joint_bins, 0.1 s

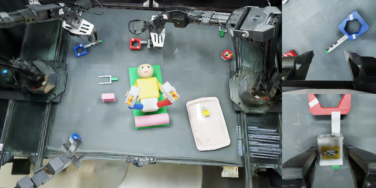R joints -30 30 -1 11 49 -38, 216 -13 21, -2 24 -97, 100 6 -1, 35. L joints 53 -16 50 -17 39 -4, 195 270 73, 10 -33 -94, 38 89 -27, 71. Camera -292 25 909, 28 0 -96, 5 -100 1

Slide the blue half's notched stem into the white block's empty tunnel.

128 128 128 128 128 128 0 130 125 131 129 128 143 254
